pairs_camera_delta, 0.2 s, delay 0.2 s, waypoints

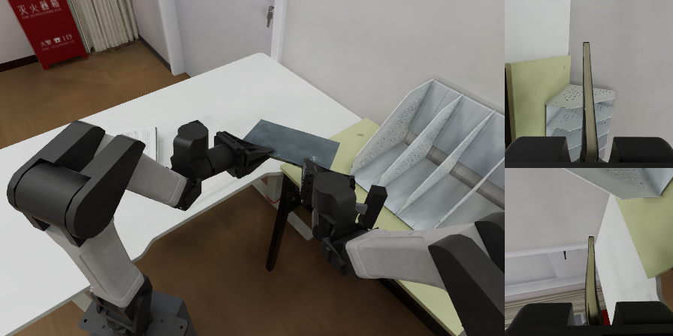R 118 -9 712, 15 -59 79, -9 79 60, 8. L 37 -33 729, 75 -35 56, 10 -78 -62, 9. Camera 716, 2 -66 -75

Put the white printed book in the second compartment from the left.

R: position x=-3 y=+7 z=+3 rotation rx=-2.0 ry=-0.1 rz=-2.5 grip=-8 | L: position x=-15 y=+35 z=-13 rotation rx=-3.1 ry=+1.5 rz=+5.8 grip=+34
